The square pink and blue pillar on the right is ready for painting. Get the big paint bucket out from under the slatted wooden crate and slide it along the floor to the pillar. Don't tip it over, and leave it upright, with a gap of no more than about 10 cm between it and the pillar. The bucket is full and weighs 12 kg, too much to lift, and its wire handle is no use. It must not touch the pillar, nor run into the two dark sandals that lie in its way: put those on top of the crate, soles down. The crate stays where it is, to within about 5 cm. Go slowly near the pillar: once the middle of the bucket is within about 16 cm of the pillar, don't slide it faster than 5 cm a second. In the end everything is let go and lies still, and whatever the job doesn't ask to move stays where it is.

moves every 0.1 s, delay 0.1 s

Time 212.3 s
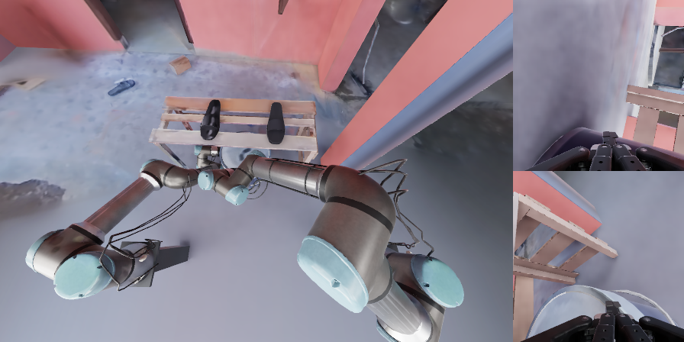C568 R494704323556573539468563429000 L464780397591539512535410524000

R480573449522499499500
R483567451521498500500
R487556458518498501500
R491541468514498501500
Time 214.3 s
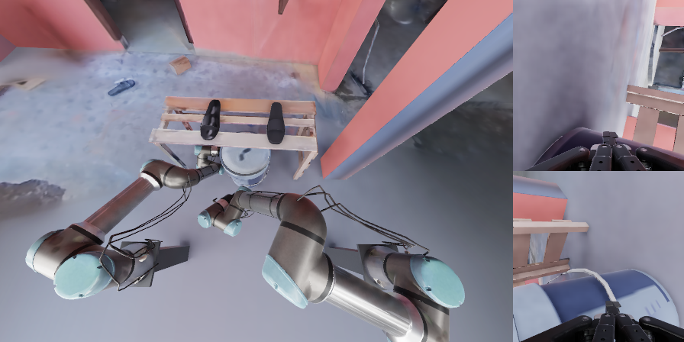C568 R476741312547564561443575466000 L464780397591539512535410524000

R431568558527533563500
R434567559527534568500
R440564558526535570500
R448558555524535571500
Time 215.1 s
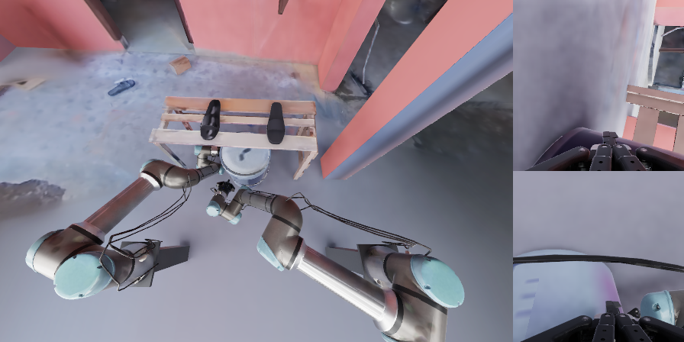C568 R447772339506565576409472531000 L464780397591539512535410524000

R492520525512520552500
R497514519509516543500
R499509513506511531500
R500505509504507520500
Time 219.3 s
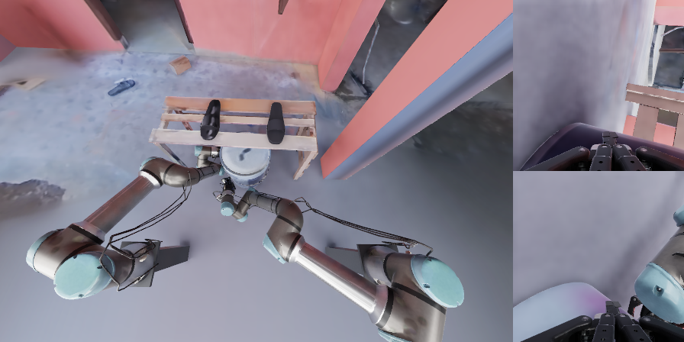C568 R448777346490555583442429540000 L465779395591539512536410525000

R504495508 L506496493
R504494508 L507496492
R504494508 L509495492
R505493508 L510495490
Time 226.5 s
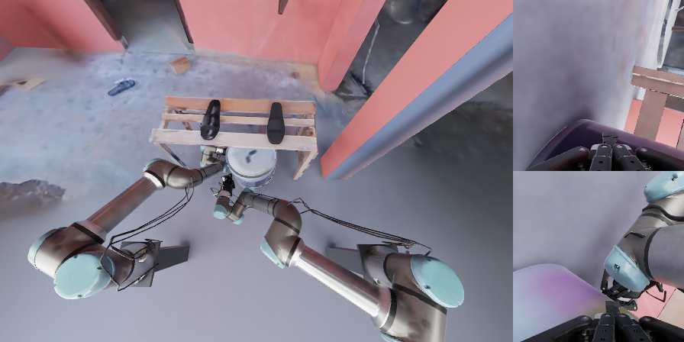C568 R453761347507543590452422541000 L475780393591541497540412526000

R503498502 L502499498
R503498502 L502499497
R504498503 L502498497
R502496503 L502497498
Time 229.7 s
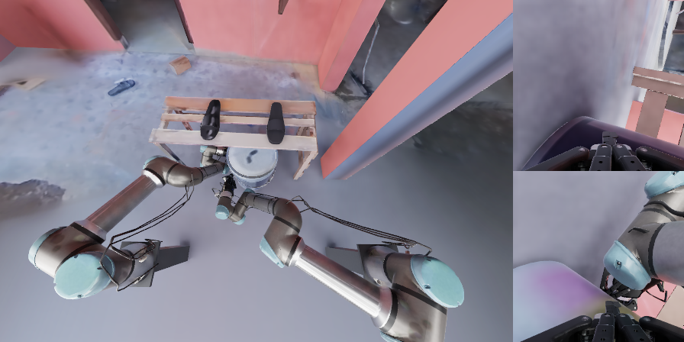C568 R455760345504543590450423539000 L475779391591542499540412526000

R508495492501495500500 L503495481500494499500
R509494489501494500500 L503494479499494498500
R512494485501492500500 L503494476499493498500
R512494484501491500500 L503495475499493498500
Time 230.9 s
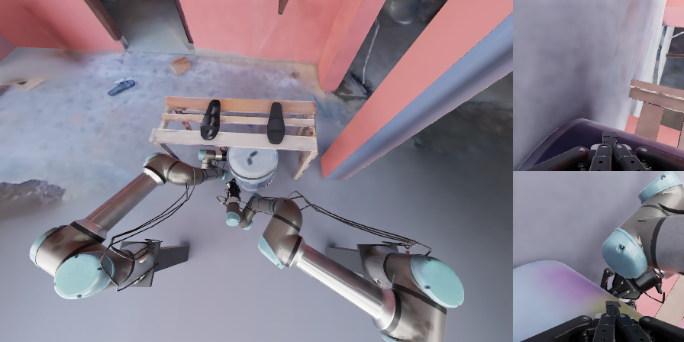C568 R459760336490543590445422531000 L473779388590542514536412531000

R500500500500500500500
R496500505 L500500504
R498501502 L500499503
L501499504
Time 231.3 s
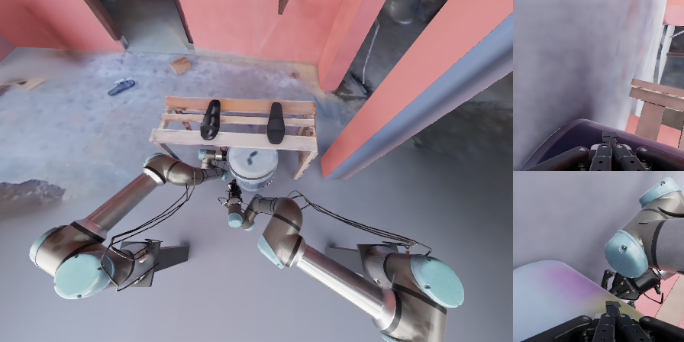C568 R460760335488543590445422530000 L473779388590542513537412531000

L501499503
hold
hold
hold
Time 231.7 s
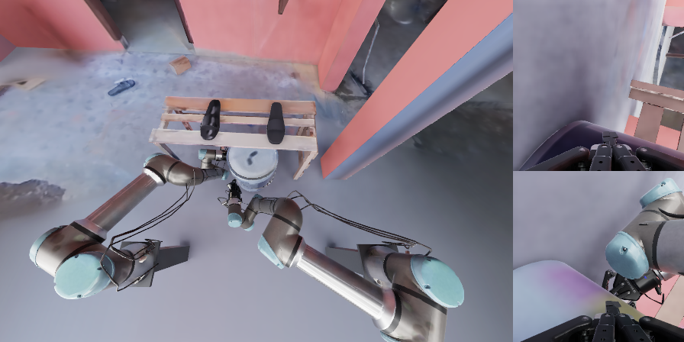C568 R460760335489543590445422530000 L473779389590542513537412531000

hold
R496494500501501501500 L499501504500501500500
R493489500501502503500 L498501508500502500500
R490484500502503504500 L497501512500503500500
R490480501503503505500 L498502511500505499500
R489476502503504506500 L501503509500507499500
R489474502504504506500 L503505506500508499500
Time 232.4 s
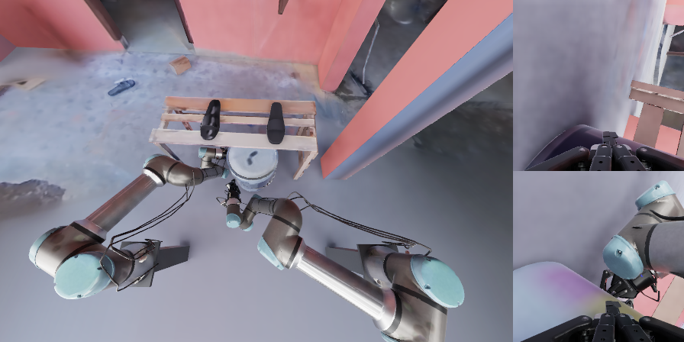C568 R459758335490541590447421530000 L473780391590542511537412530000

R490473503504504507500 L505505504500508499500
R490473503504504507500 L505506503500508500500
R491477503503503506500 L504504502500507500500
R492476503503504506500 L504503500500506500500
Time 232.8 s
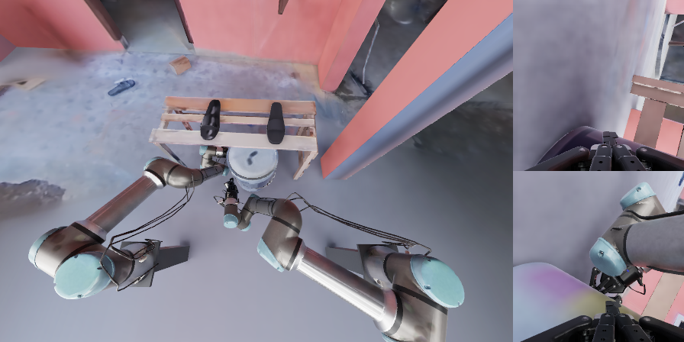C568 R456752335491538592453417530000 L474781393591542505539412528000

R493476504503504507500 L504502498500504500500
R494474505504504507500 L504502496500504500500
R495473505504504507500 L504502495
R495472505504504508500 L505502494
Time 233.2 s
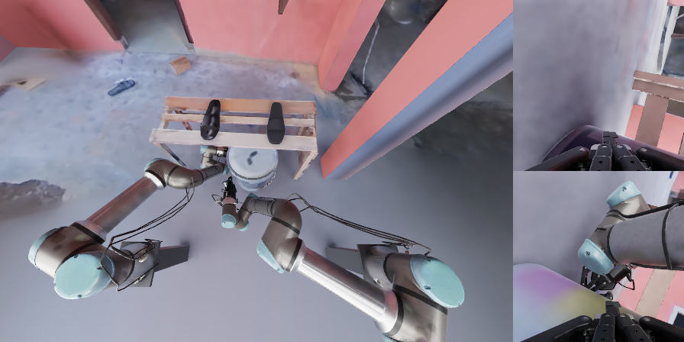C568 R455747336492535593458414529000 L475782392591542501540412527000

R495475505504504507500 L505501494500502499500
R495475505504504507500 L503501496
R495475505504504507500 L502500497
R495473505505504507500 L501500498
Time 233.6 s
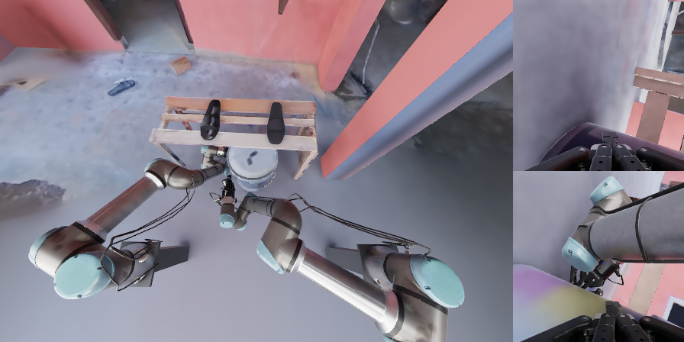C568 R454743337493532594463411528000 L476782391591541500540412526000

R495472505505504508500
R495472505505504508500
R496475505504504507500
R495476504504503507500
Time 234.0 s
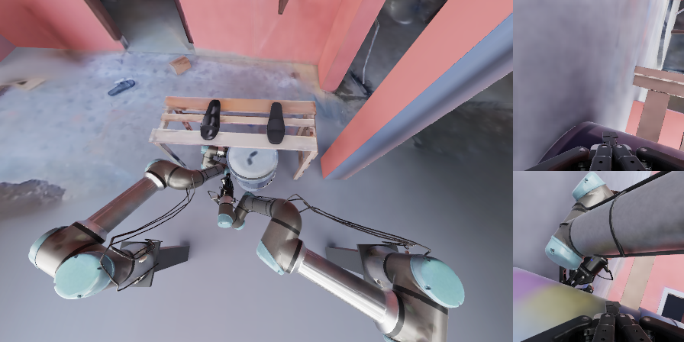C568 R453737338495528596469408526000 L476782391591541500540412526000

R495477504504503506500
R494478504504503506500
R494479503504503506500
R494480503503503505500
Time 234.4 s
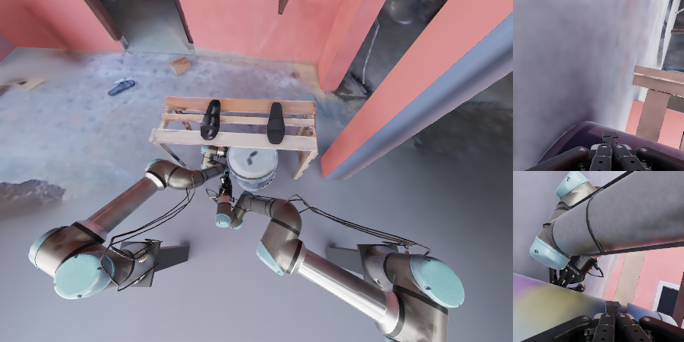C568 R452731339496525597475406523000 L476782391591541500540412526000

R495483502503502505500
R496486502503502504500
R496488502502502504500
R498489502502502503500
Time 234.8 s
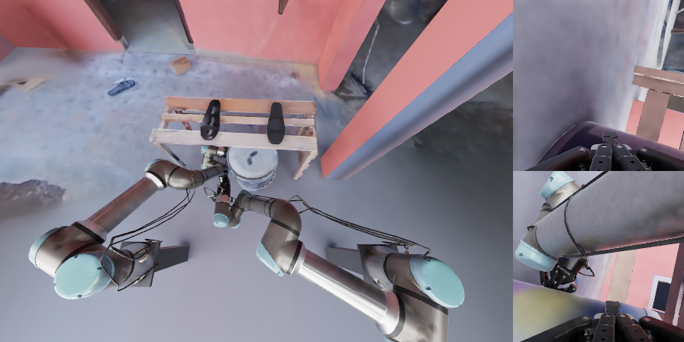C568 R451728339497523597479405521000 L476782391591541500540412526000

R500491503502501503500
R502492503502501502500
R503493503
R503493503501501502500
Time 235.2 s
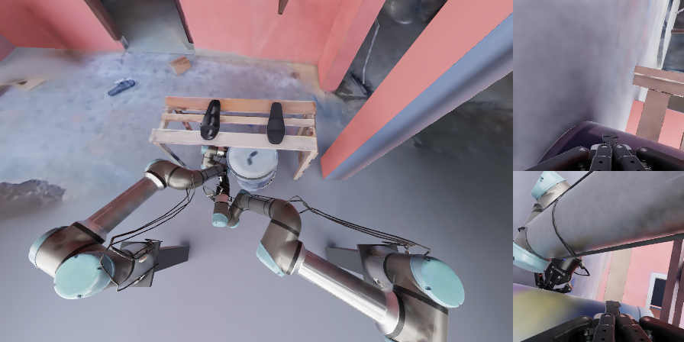C568 R451726340498521598482404520000 L476782391591541500540412526000

R503494504
R503494503501501502500
R502493504
R502492504
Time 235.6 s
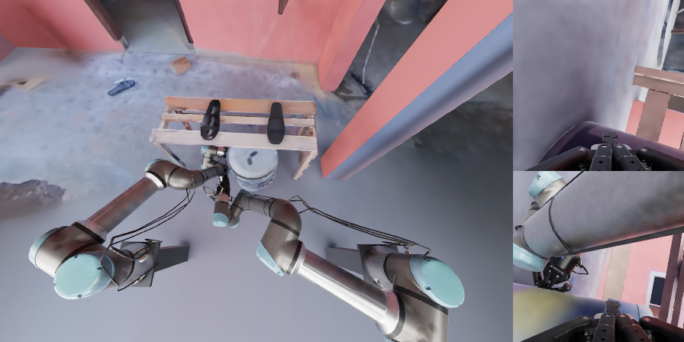C568 R451725340498520598483404520000 L476782391591541500540412526000

R502492503
R501493503
R502494503 L501499500
R502495503 L501499499
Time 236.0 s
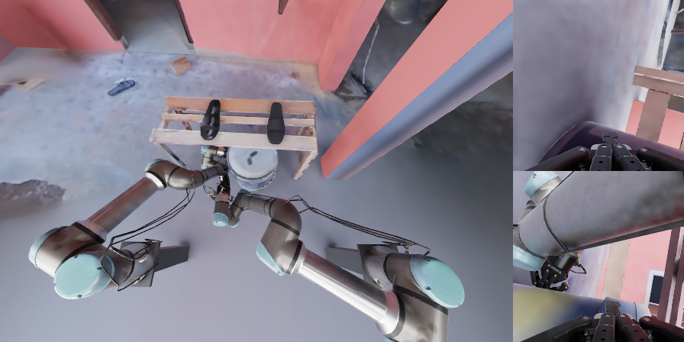C568 R452724341498520598484403519000 L476782391591541500540412526000

R503495503 L502499498
R503495503 L502499497
R503495503 L502499497
R503496502 L501499497
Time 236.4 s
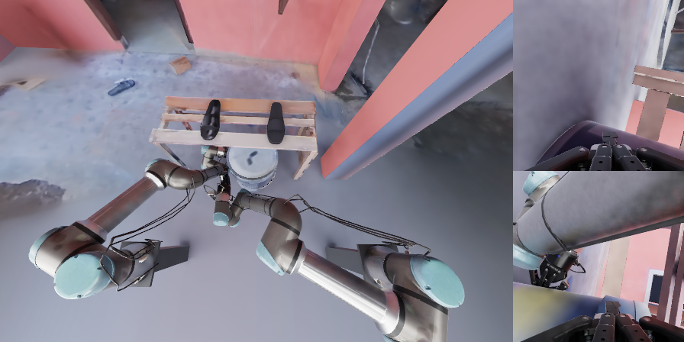C568 R453724341498520598484403519000 L476782390591541500540412526000

R502495502 L501498498
R502495502 L501497498
R501495502 L501498498
R501495502 L501498499
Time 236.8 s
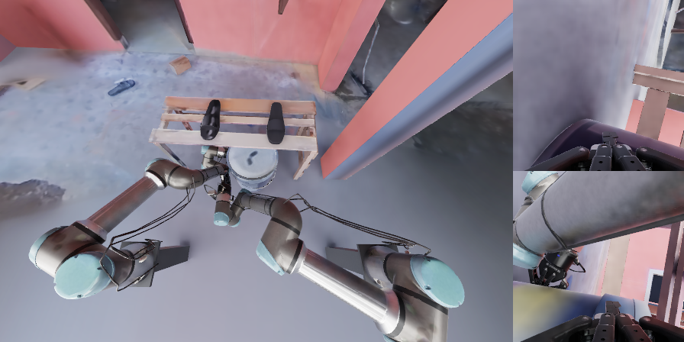C568 R453723341498520598484403519000 L477782390591541500540412526000

R500496502
R500496502
R500497502
R500498501
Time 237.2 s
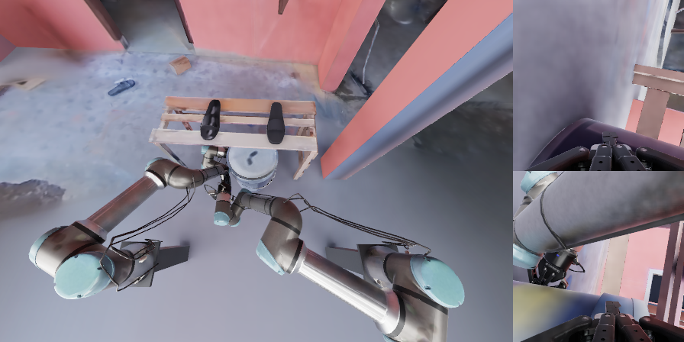C568 R453723342498520598484403519000 L477781389591541500540412526000

hold
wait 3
R501499500 L500500499
R503498502 L501499498
R504497503 L501499497
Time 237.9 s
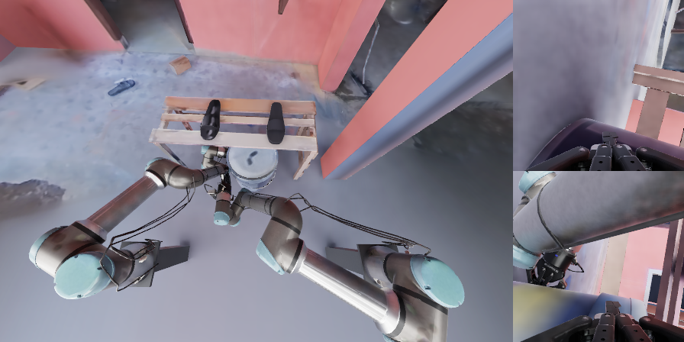C568 R454722342498520598484403519000 L477781389591541500540412526000

R505496504 L502499496
R506496505 L503499496
R507495506 L505499495
R510494508 L506499494
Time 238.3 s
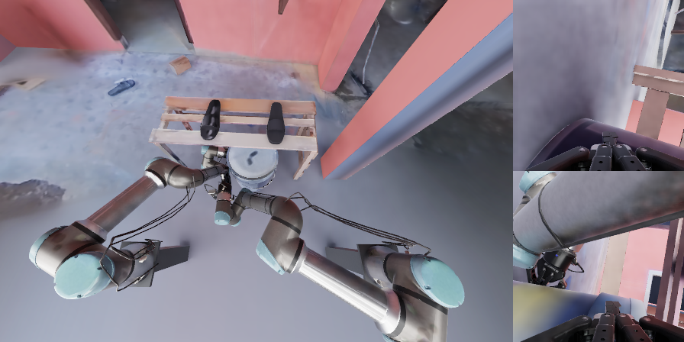C568 R454722342497520598484403519001 L477781389591541501540412526000

R511492508 L507499493
R512492508 L507499494
R512492507 L506498494
R512492507 L506498494
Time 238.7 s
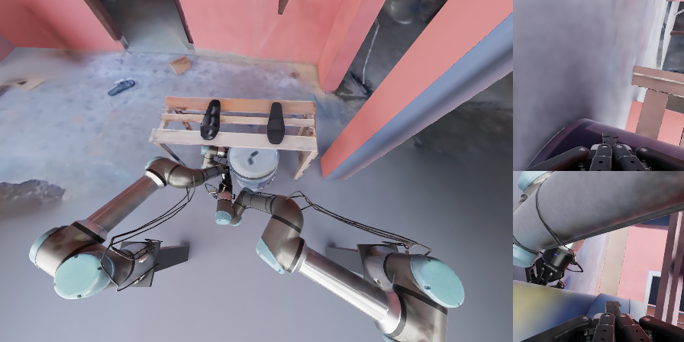C568 R455721342497520598484403519001 L477781389591541501540412526000

R511493506 L505498494
R513492505 L505497493
R514491504501501501500 L504497492500500500500
R514491501501500501500 L503497490
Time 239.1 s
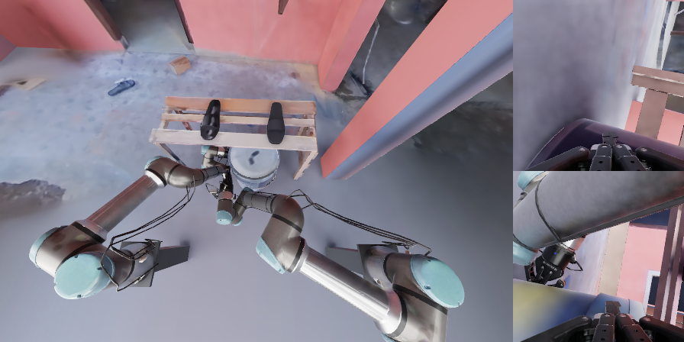C568 R456720342496520598483403519001 L477780389591541501540412526000

R515491498501498501500 L502497489500498500500
R518491494501497501500 L500496487500496499500
R522490491501495501500 L500495486500495499500
R524489488501494501500 L498495482500493499500
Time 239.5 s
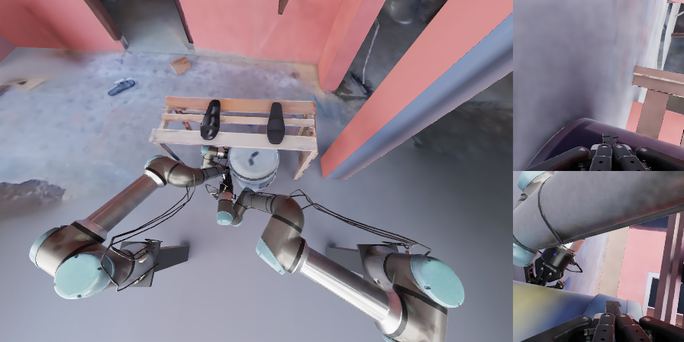C568 R456720341494520598483403519001 L477780388591542503540412527000

R523491487501493501500 L497496481500491499500
R517494491501494500500 L497498484500493500500
R515495490501494500500 L497499484500493500500
R515496488501493500500 L497499484500493500500
